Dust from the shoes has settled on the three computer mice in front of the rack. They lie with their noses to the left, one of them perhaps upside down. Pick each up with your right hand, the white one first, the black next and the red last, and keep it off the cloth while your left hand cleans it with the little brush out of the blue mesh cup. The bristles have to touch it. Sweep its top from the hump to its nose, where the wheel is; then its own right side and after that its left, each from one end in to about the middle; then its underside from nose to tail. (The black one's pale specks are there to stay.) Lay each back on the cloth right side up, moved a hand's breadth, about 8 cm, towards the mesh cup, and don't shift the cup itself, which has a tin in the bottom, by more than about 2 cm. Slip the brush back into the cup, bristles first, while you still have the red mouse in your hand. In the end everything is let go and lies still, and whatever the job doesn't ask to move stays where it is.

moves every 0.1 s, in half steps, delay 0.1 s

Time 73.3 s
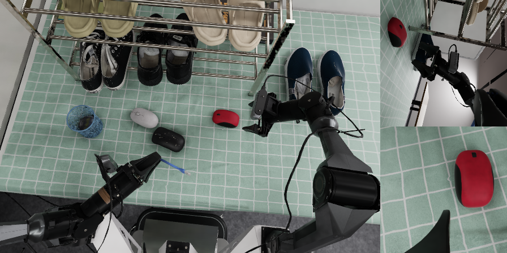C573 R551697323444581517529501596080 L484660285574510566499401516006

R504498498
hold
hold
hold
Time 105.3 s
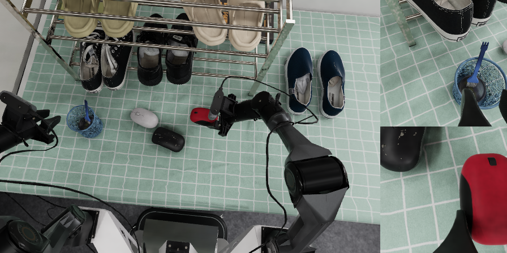C573 R522706325443581513527504596055 L408670313531572562586506450030

R498530500 L453478457502494514500
R500530498 L459480462502496514500
R500526498 L468484467501498512500
R500522498 L475488473501498510500
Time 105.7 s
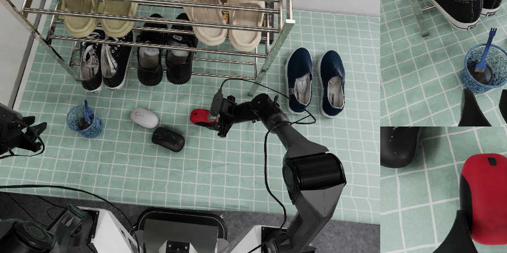C573 R522709325442581514527503596055 L400667307525573563588510454030

R500520498 L479490478501498510500
R500518498 L484492482501498508500
R500516498 L486492483501498508500
R500516498 L486492483501500508500
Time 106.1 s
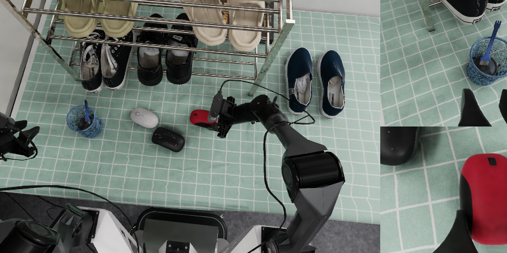C573 R522710325442581514527503596055 L397666305522573564589512455030

R500516498 L486492483501500508500
R500516498 L488492485499500508500
R500514498 L493494489499500506500
R500512496 L495496493
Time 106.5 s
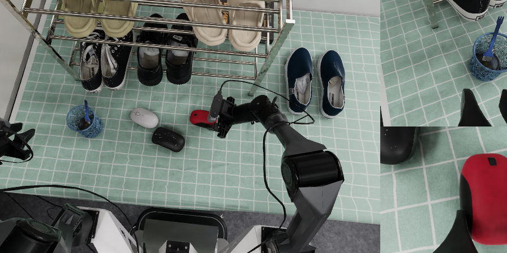C573 R522711325442581514527503596055 L395665303520574564589514456030

R500512496 L497496494
R500512498500502498526 L498498496
R500508498500502500526 L500498496
R498504498500500500520 L500498496
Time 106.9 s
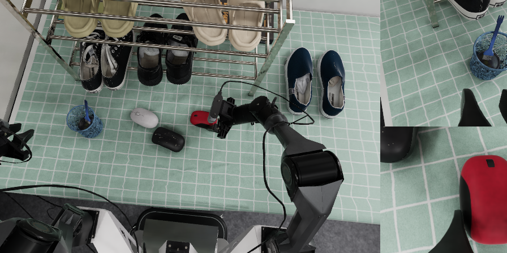C573 R522712325443581514528503596067 L395665302520574564589514456030

R500504496
R500504498
hold
hold
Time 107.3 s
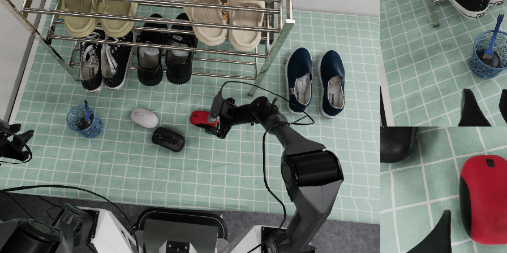C573 R522712325443581514529503596079 L395664302519574564588515456030

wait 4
R512482497
R524464495
R545432489
R562404483
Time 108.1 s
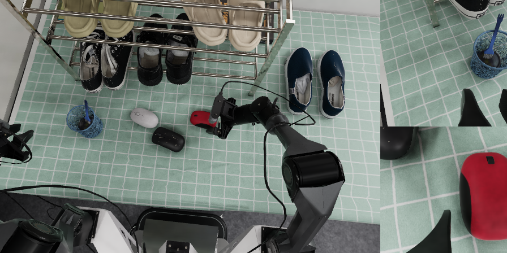C573 R524710324443581514528503596079 L395664302519574564588515456030

R562386479
R556380477
R540396483
R533412486
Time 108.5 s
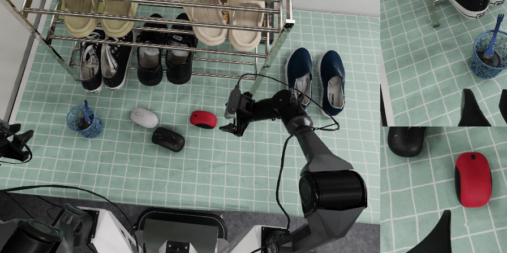C573 R533694322443581515528503596079 L395664302519574564588515456030

R519446490
R511470493
R506482497
R506484499
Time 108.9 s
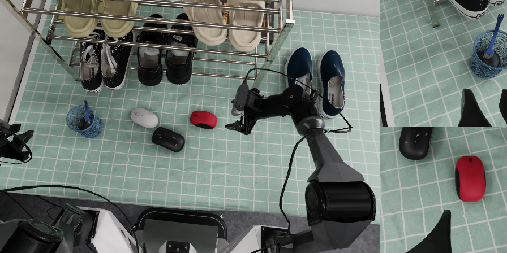C573 R535687321443581514528503596079 L395664302519574564588515456030

R506484499
R504486500
R504488500
R502492500
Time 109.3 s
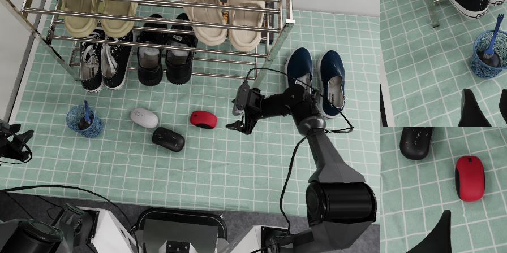C573 R536686321442581514528503596079 L395664302519574564588515456030

R502496500
hold
hold
hold
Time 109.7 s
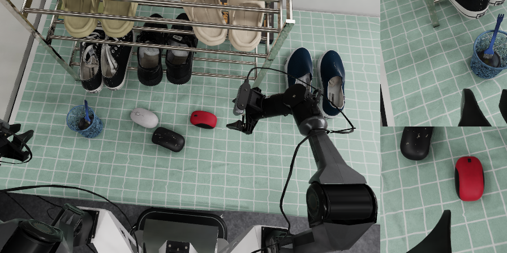C573 R536685321442581514528503596079 L395664302519574564588515456030

hold
hold
hold
hold
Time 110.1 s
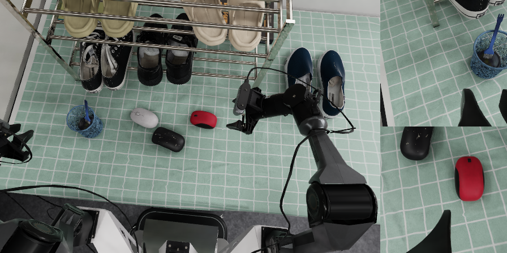C573 R536685321442581514528503596079 L395664302519574564588515456030

hold
hold
hold
hold
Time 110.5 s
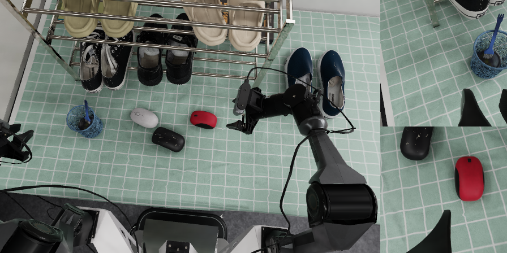C573 R536685321442581514528503596079 L395664302519574564588515456030

hold
hold
hold
hold
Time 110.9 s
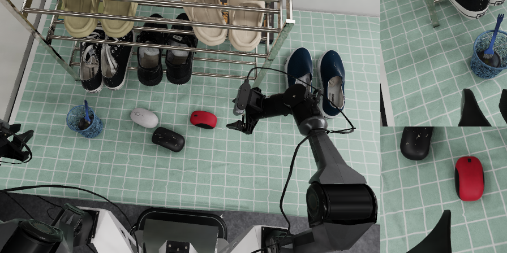C573 R536685321442581514528503596079 L395664302519574564588515456030

done
